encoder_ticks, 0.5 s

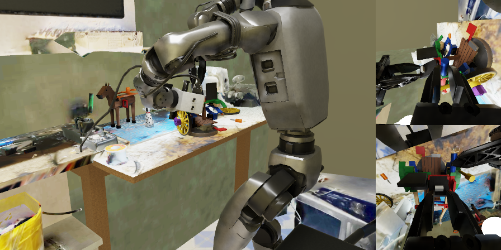R joints -130 -25 109 4 37 -5 58, 231 47 162, -5 6 -100, 28 96 5, 19. L joints -46 80 -65 6 65 -50 51, 200 94 109, 6 -96 -26, 2 26 -97, 11. Camera -363 749 302, 64 -71 -29, -74 -67 0
571,1763,3288,2090,2464,1993,2710,19,1528,2954,1306,2113,2786,1479,2627,11

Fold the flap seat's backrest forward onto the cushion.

593,1770,3296,2136,2446,1958,2721,20,1528,2954,1306,2113,2786,1479,2627,0
